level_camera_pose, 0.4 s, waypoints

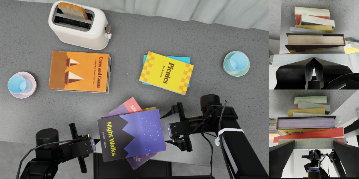R 130 799 -67, -77 62 -18, 18 -6 -98, 83. L -123 796 -108, 75 62 22, -28 0 96, 0. Camera 961, 2 99 10, 100 -2 0
R532700233423562482518494402083 L469699223575562522472500596000

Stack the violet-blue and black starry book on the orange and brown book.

R520687241417553482517493402084 L467686231583553518479500598000
